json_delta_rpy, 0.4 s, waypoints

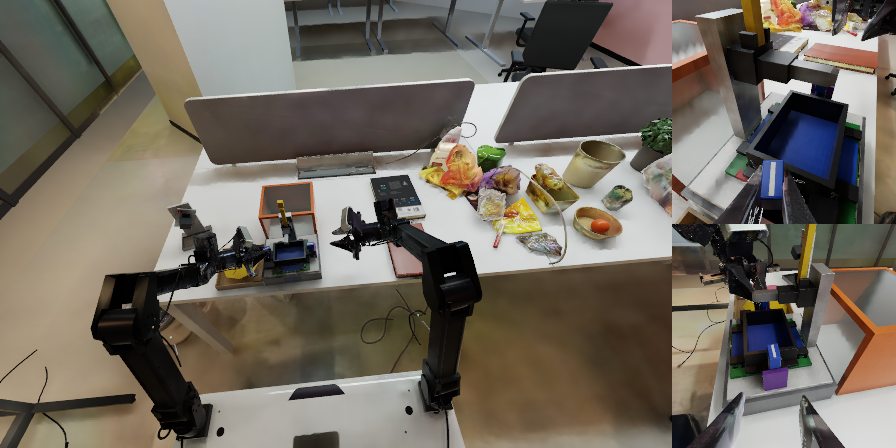R 426 -87 146, 18 92 -34, 98 -19 0, 36. L 434 139 104, 40 -87 -30, -91 -42 2, 14. Camera -89 -68 831, 64 -3 -77, -9 -100 -3

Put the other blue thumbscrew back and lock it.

{"right": {"position": {"x": -0.1, "y": 0.0, "z": 0.5}, "rotation": {"roll": -0.1, "pitch": -0.2, "yaw": -0.1}}, "left": {"position": {"x": -0.8, "y": -2.0, "z": -0.8}, "rotation": {"roll": 0.8, "pitch": -0.9, "yaw": -19.6}, "grip": 0.00}}
